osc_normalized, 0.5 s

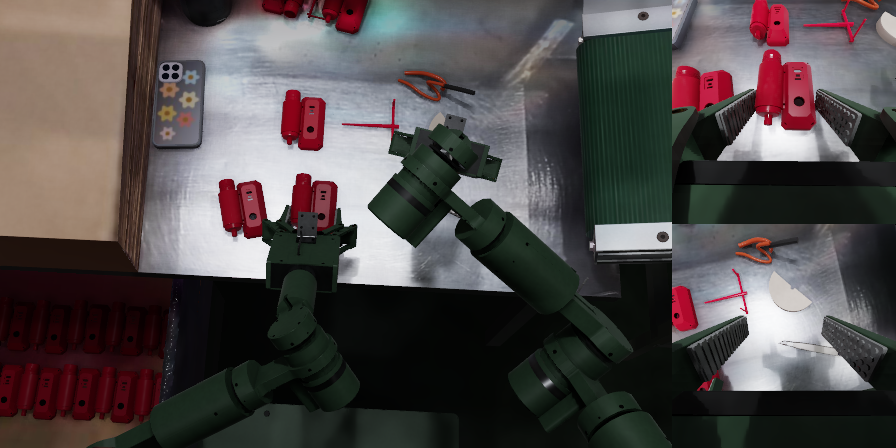R 543 -161 100, 38 -9 -92, -23 -97 0, 84. L 470 29 27, 67 -1 -74, -1 -100 0, 69. Camera 68 -27 1157, 33 2 -95, 5 -100 0

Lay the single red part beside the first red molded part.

[-0.010, -0.027, -0.003, 0.000, 0.000, 0.000, -1.00, 0.001, 0.007, -0.033, 0.000, 0.000, 0.000, -0.47]
